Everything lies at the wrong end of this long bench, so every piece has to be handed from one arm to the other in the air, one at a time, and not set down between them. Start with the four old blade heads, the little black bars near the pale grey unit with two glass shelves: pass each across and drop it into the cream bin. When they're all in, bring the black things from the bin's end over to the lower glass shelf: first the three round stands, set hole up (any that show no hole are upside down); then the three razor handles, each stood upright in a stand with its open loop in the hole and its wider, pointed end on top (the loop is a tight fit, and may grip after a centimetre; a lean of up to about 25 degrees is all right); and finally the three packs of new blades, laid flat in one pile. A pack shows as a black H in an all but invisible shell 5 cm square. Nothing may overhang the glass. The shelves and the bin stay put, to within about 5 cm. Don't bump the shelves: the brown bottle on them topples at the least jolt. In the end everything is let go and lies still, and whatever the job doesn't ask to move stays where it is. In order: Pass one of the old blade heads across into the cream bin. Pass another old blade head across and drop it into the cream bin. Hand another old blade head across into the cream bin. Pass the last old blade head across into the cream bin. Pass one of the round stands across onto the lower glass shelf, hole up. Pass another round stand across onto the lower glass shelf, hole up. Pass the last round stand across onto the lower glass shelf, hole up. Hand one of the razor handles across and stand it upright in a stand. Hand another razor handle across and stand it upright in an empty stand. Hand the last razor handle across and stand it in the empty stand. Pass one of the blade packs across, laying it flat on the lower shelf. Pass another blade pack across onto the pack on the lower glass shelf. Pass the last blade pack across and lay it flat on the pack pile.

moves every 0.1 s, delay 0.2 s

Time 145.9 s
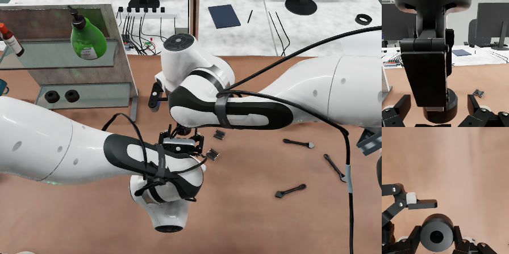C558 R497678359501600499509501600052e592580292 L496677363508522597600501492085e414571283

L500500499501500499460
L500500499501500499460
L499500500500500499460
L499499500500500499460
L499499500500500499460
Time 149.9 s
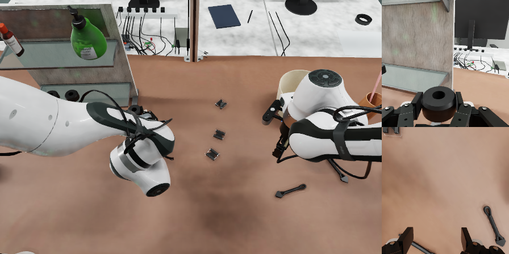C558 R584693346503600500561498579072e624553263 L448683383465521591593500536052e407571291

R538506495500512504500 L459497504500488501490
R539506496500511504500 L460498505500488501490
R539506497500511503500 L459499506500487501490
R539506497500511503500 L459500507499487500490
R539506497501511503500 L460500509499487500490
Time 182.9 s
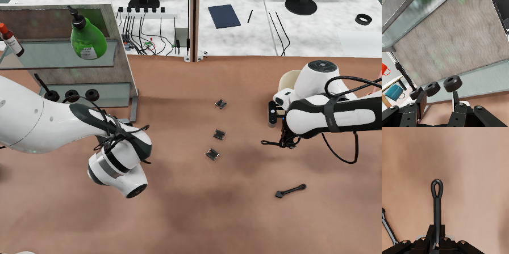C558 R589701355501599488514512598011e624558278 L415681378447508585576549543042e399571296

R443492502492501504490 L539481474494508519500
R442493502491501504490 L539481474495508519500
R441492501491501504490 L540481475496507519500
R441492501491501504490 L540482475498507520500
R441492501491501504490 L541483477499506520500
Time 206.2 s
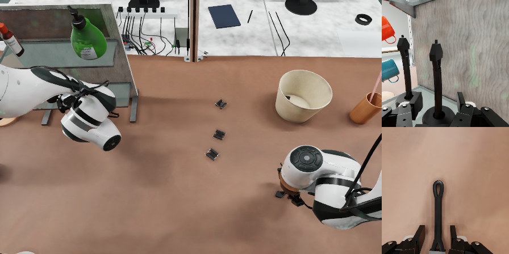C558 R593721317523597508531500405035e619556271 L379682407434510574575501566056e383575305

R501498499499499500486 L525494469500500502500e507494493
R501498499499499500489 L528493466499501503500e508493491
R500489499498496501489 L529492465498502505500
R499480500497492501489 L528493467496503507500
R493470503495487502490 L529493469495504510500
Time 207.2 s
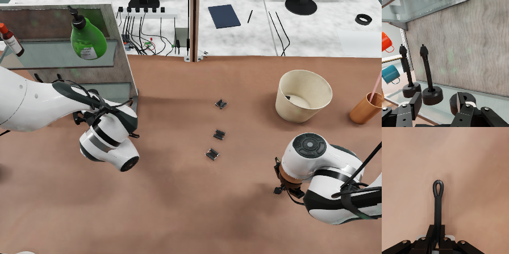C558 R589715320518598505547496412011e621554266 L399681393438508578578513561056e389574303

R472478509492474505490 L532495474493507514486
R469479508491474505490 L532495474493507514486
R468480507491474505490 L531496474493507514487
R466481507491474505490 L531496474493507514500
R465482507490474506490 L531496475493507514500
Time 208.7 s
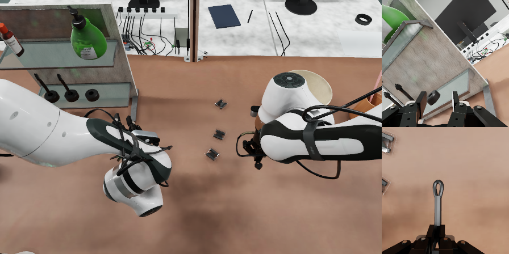C558 R560694339501599490600499497011e617556269 L442677371463505593570568524042e404573295

R464483509493474512490 L534502477498505516500
R463483510494475512490 L535503478498505515500
R463483510494475513490 L536504479498505515500
R462484510494475513490 L536504480498505515500
R461484509493474513490 L537503481498505515500
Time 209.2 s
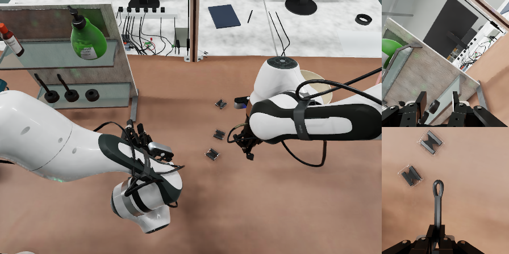C558 R551689344494599486596509526011e616558273 L453675364471502596558580516042e409574293

R460484509494474513490 L537502481498505515500
R458484508494474514490 L538502481498506515500
R457485507494474514490 L539502481499506516500
R457485505494474514490 L539502482499507516500
R455485504494474515490 L540502482499507515500
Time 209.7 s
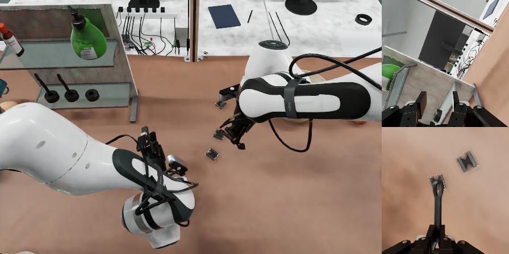C558 R540684350487597480579522558011e613561280 L468675355478500598540591509042e416577291

R454485503494474515490 L540502482499507515500
R453486501495475516490 L540502482499507515500
R452486500495475516490 L540501482499507515500
R452487498495475516490 L540502483499507515500
R454487497495477515490 L537502486499507514500
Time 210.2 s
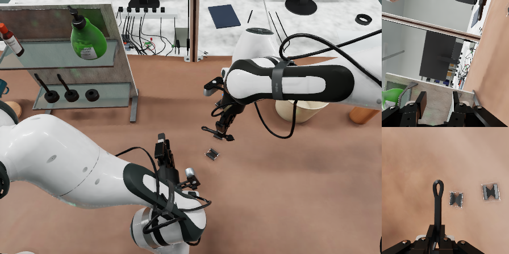C558 R527680354482595473553532579011e610566288 L481674348487500599521598503042e421580288

R460489496495482513490 L530503490499506511500
R464490495495484512490 L524504497499505509500
R469491493495486511490 L520505503499504507500
R472491492496488510490 L518506506499503505500
R474491491496490509490 L516507507499503504500
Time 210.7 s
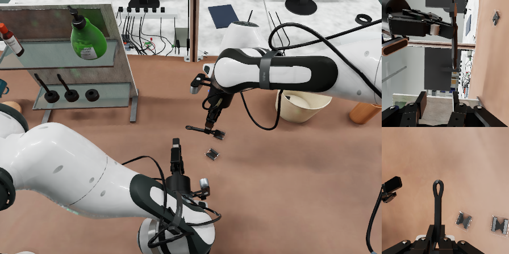C558 R516678356478592468528537588011e607572294 L492673344494499600505600501042e424581286

R477491491496491508490 L514508507499503504500
R482491490495493507490 L511508506499503503500
R482492490495494506490 L508508507
R482492490496493506490 L507507508
R480492490496493507490 L507507510
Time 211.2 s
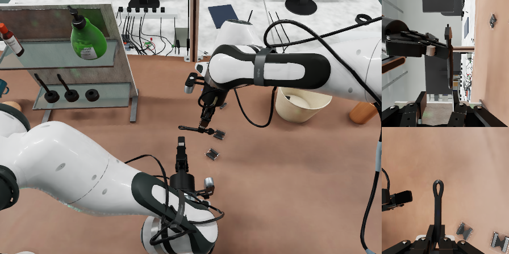C558 R511677356476591466517538591011e606575297 L495673345496499600500600501042e424582287

R482492490496493506490 L506507510
R485493490496495505490 L506507508
R488494490496496505490 L505507505
R489494490496497504490 L505507504
R490494489496497504490 L505507503
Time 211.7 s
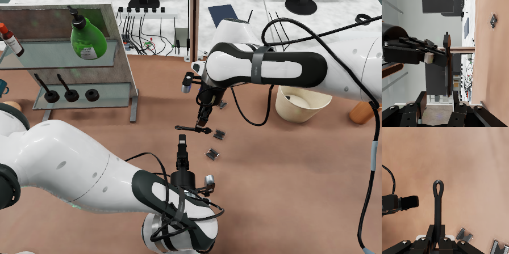C558 R508676356475590465512539591011e605577298 L496673347496499600500600501042e424582287

R490494489496497504490 L505507503
R490493489496497504490 L505507503
R490494489496498504490 L504507503
R490494489496498503490 L502505503
R490494490496498503490 L501504502
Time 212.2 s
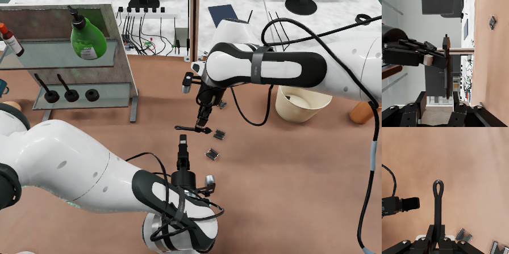C558 R508677356475590465511539592011e605577298 L497673347498499600500600501042e424582287

R490494490496498503490 L501502501
R490494489496498503490
R490494489496498503490
R490494489496498503490
R490494489496498503490
R490494489496498503490
R491494491496498503490
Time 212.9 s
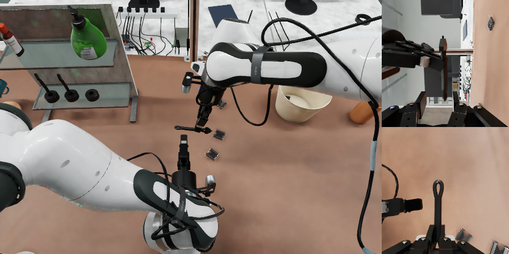C558 R508677356475590465510539592011e605577298 L497675348498500600500600500042e424583288

R493496494497499503490
R496498497
R498500498
hold
hold
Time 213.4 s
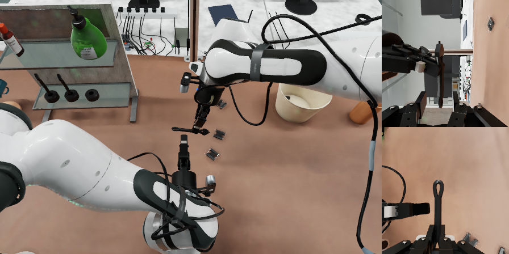C558 R506675354473588461508542590011e605577298 L497675348498500600500600500042e424583288

hold
hold
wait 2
L499500507
L499500514
L499500513
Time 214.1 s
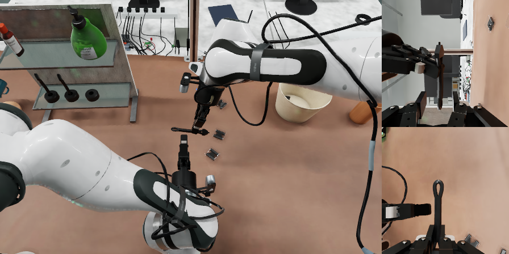C558 R506675354472588461508543590011e605577298 L497675348498500600500600500042e424583288

L499499515
L499499513
L500499512
L500499511
L500499510
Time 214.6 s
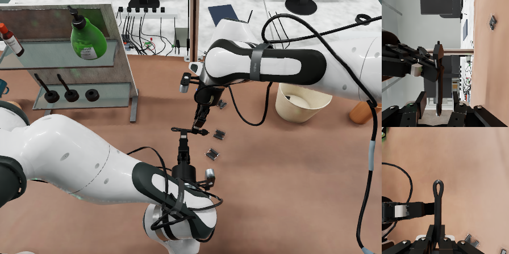C558 R506675353472588461508543590011e605577298 L497675353498500600500600500042e423583289

L500499509
L500499509
L501499508
L501499505
L501500502
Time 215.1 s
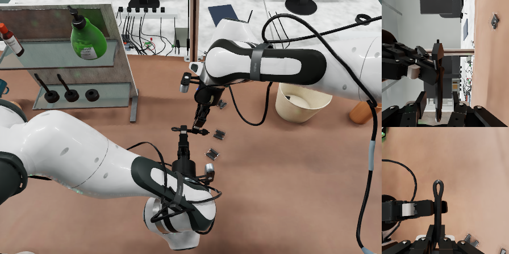C558 R506675354472588461508543590011e605577298 L497675357498500600500600500042e423583290

hold
hold
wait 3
L501499500500500500460
L501499500500500500460
L500499500500500500460
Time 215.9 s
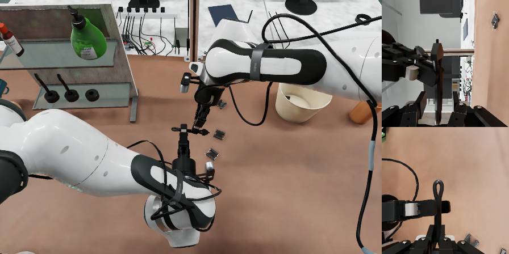C558 R506675354472588461508543590011e605577298 L497675358498500600500600500042e422583291

L500499500500500500475
L500500500500500500488
L500500500500500500488
R500499500500500500540 L500500500500500500488
R500499500500500500540
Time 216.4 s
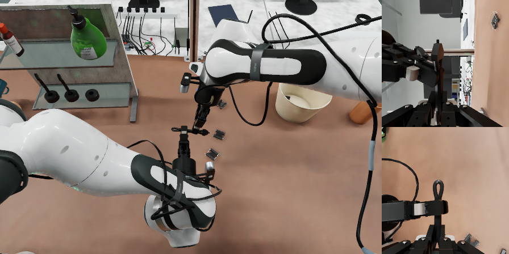C558 R506675354472588461508543590011e605577298 L497675358498500600500600500012e422583291

R500499500500500500540
R500499501500500499540
R502493504501500499540
R504488507501500499540
R508482515501501499529
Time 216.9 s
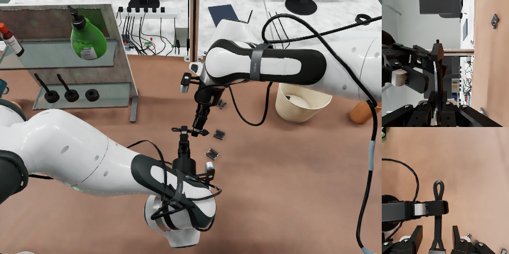C558 R506675353472588461508543590053e605577298 L497675358498500600500600500012e422583291

R511477522502502499516
R514483529503504498500 L493498501501499497490
R515490533504506498500 L486498503501498494490
R515502534504508497500 L473497506503495488490
R515510535505509497500 L461496509504493483490
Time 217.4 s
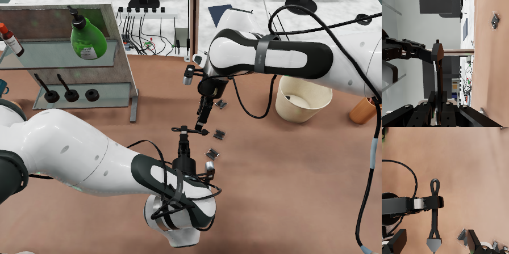C558 R509670359472588463509541591088e606577298 L497675358498500600500600500012e422583291

R513516536506510496500 L450495510505492479490
R511520537506511496500 L442496509505491478490
R511524536506511496500 L439494507505490477490
R511527536507510495500 L439491506505490477490
R512528537507510495500 L440488505505491477490
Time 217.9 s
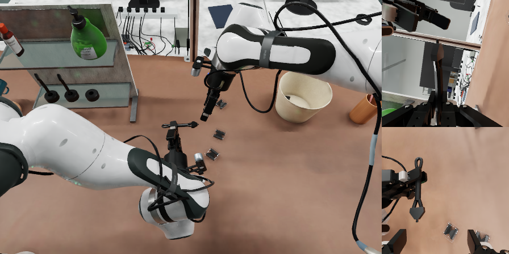C558 R514672369470590469518537591088e607577299 L486676364490497600521598505012e420583293

R513528537508510494500 L440485504505491477490
R513527537508511494500 L439484503506491477490
R512526537508511494500 L439484502506491476490
R512526536508510494500 L440485502506491476490
R511526536508510494500 L440485501506491477490
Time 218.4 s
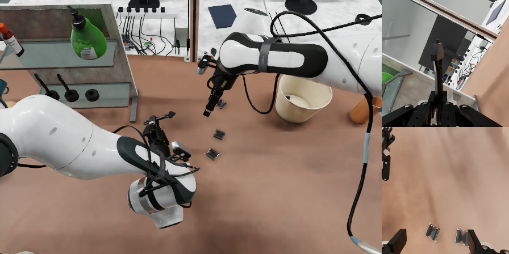C558 R518680379469592477528532591088e607580302 L469676369480497598544589512012e415581296

R510526536508510494500 L441486501505491477490
R510526537508510494500 L441487501505491477490
R509525537508510494500 L442487502505492476490
R508525538508510495500 L442488502505492476490
R508525539508510495500 L442488503505492477490
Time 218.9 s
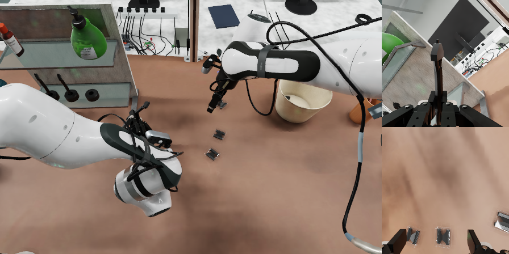C558 R524688390471595487540524588088e606583304 L449674375467498594566571525012e408577297

R507525540508510495500 L442488504505491477490e474472479
R507525540508510495500 L444489506505491477490e475473479
R507525541508510495500 L445489508505491478490
R507525540508510495500 L446489511506492479490
R507525540508510495500 L446491513506492480490
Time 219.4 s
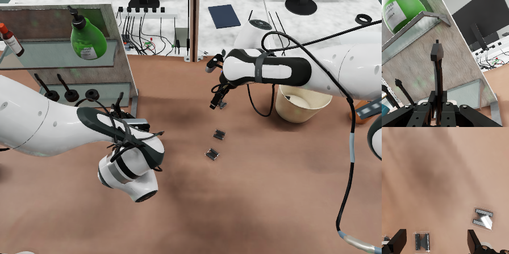C558 R528695400473596496550517585088e605587307 L432674381458504591580548535012e399571296

R506527539508510495500 L449492517507492481490
R505528538508510495500 L452493520507492482490
R504531536508509495500 L458494525508493483490
R504533534507509495500 L463494530508494485490
R503534530507508496500 L468495533508494486490
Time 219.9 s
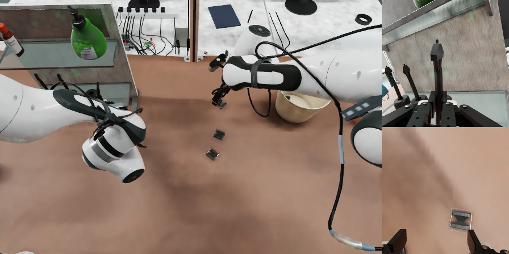C558 R533703411477597505559510580088e603594310 L415673390450509586585526546012e393568295

R501533526507507497500 L472496531507494487490
R500528522506506497500 L479499525506495489490
R499523517505505497500 L484503521505496491490
R498519515505504497500 L488506517504497492490
R497515513505504497500 L489508515504498493490
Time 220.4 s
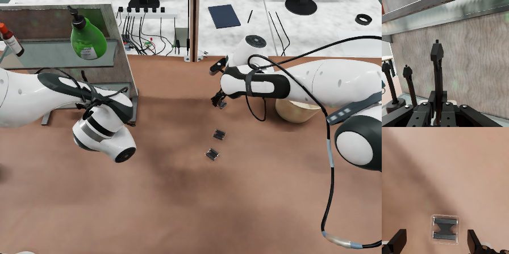C558 R535714417479597511565506575088e600601313 L404671401445510583584511554012e388568297

R497514512504503498500 L490508513503498494490
R498513511504503498500 L490507511503498494490
R498511511504502498500 L493506508502498495490
R498510511504502498500 L494507506502499496490
R498511510504502498500 L496508505502499496490
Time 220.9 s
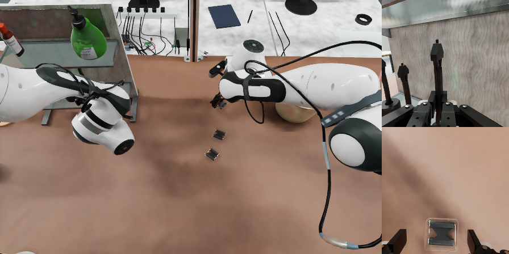C558 R535718418480597512567504574088e599604314 L401672406444510582583505556012e387570299

R498511509504503498500 L496510504502499496490
R498512509504503497500 L496511503502499496490e493508511
R498511509503502497500 L496509503502499497490e493507509
R498509508503502497500 L496506501502499497490
R497507509503502498500 L497503500502499498490
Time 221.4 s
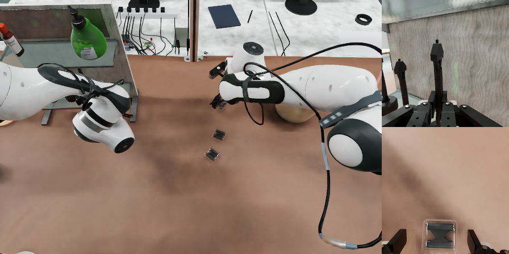C558 R535719419480597513568504573088e599605314 L400675408444511582582503557012e386572301

R498506509503502498500 L498500499502499498490
R498506509503502498500 L500499498502499498490
R498506509503502498500 L499499498502499498490
R498506508503502498500 L499499498502499498490
R498506508503502498500 L498499498502499498490
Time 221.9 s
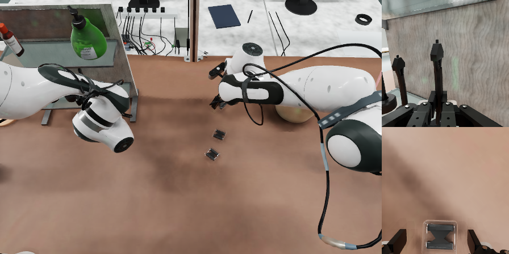C558 R535720419481597513568503573088e599606314 L400676409444512582582503557012e386573303

R498506508503501498500 L498499498502499498490
R498506508503501498500 L498499498502499498490
R498506508503501498500 L498499498502499498490
R498506508503501498500 L499499498502499498490
R498506508503501498500 L498499497
R498506507503501498500 L498499497
R497505505 L499500497
R497503503 L499500497
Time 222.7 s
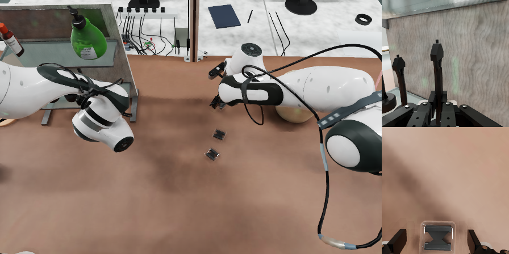C558 R535720420482597515568501573088e599606314 L400676409443512582582501557012e385573303

R498500502 L499500497
R499499502 L499500497
R500498501 L499499497
L499500498
L499500498
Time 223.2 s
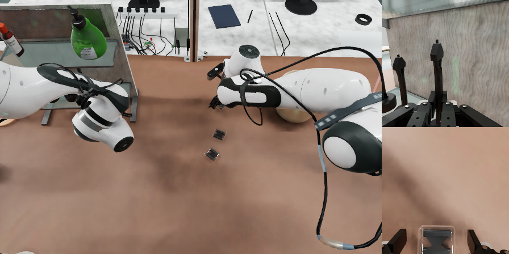C558 R534722421483597516569500573088e598608315 L400676409443512581582500557012e385573303

hold
hold
hold
L499504498
L499508498
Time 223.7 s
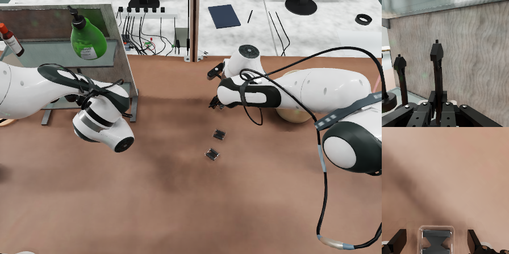C558 R535722421483597517569500573088e598608315 L399676409443511581582500557012e385573303

L500508498
L500509499
L500509499
L500509500
L500510501
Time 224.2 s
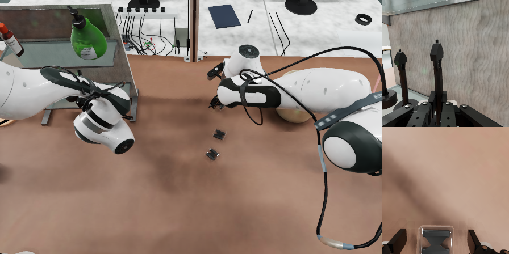C558 R535722421483597517569499573088e598608315 L399678408443511581582500557012e385574304

L500510501e496510510
L500509502e495509510
L500509501
L499508502
L499508502
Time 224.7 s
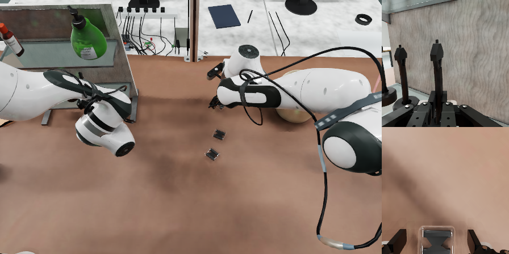C558 R534722421483597517569500573088e598608315 L399680408443510582582500557012e385576306

L500508502
L500508502
L500508502
L500508502
L500508502
L499508501
L499508501
L500508500
